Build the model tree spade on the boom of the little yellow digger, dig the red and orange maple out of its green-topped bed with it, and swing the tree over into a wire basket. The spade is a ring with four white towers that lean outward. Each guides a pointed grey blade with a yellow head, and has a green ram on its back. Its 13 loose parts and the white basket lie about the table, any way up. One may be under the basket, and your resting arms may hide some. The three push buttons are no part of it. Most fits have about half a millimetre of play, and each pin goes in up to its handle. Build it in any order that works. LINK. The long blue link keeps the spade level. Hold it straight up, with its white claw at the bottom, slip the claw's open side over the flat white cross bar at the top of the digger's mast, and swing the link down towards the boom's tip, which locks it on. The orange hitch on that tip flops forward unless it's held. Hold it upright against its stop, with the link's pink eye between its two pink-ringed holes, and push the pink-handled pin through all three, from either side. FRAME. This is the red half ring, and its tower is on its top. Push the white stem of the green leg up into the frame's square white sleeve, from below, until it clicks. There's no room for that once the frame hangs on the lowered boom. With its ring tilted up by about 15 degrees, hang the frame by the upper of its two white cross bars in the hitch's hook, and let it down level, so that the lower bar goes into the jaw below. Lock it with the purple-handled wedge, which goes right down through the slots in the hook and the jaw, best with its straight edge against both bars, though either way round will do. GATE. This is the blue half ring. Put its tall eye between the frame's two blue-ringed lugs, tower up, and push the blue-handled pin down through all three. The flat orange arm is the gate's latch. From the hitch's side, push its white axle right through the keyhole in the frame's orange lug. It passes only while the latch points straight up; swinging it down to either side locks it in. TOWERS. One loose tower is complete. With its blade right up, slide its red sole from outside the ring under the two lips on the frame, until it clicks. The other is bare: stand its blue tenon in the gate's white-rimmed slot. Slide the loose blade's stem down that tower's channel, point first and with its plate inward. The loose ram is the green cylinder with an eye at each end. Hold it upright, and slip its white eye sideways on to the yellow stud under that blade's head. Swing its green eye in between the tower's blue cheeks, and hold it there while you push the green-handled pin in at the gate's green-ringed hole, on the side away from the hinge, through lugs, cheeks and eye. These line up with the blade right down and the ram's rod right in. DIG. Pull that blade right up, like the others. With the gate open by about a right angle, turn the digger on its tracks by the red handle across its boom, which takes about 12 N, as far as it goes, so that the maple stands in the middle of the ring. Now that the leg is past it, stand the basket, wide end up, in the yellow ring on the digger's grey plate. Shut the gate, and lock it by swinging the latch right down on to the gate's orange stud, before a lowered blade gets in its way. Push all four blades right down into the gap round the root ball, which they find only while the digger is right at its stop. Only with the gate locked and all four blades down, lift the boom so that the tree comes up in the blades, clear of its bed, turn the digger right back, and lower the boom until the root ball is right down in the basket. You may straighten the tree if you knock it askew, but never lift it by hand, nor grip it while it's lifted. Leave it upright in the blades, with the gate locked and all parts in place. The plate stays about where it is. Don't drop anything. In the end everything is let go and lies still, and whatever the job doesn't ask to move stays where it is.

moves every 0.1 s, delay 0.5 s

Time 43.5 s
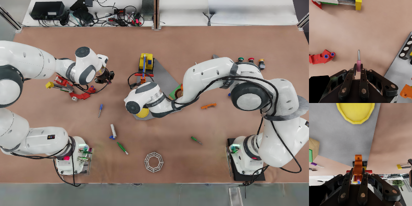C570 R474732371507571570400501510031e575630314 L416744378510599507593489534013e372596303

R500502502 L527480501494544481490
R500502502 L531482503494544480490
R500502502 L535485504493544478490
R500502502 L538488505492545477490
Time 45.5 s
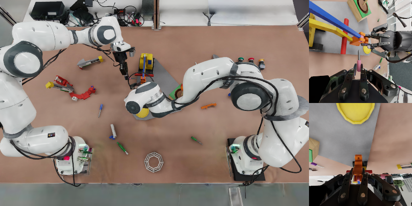C570 R474732371507571570400501510031e575630314 L450729375520576438500437422013e369621336

R500502502 L503496500498503496490
R500502502 L503496500498503496490
R500502502 L503498500499503496490
R500502502 L502499501499502497490
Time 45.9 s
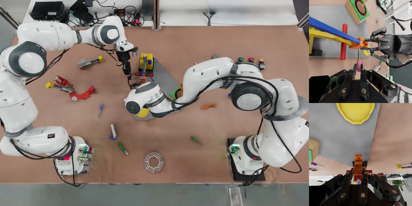C570 R474732371507571570400501510031e575630314 L454729375519576438497437423013e371624338

R500502502
R500502502
R500502502
R500502502
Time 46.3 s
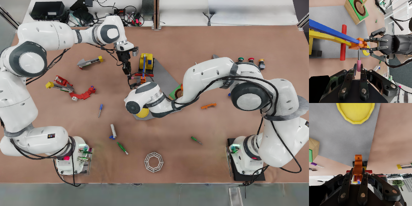C570 R474732371507571570400501510031e575630314 L454728375519575437495436423013e371624338

R500502502
R500502502
R500502502
R500502502
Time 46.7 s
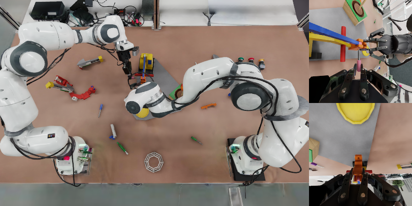C570 R474732371507571570400501510031e575630314 L454728376521574436493436424013e371626339

R500502502
R500502502 L501500499
R500502502 L504500498
R500502502 L506500498
R500502502 L508500498
R500502503 L510500499
R500502502 L511500499
R500502502 L509500501
R500502502 L507501501
R500502503 L507501501
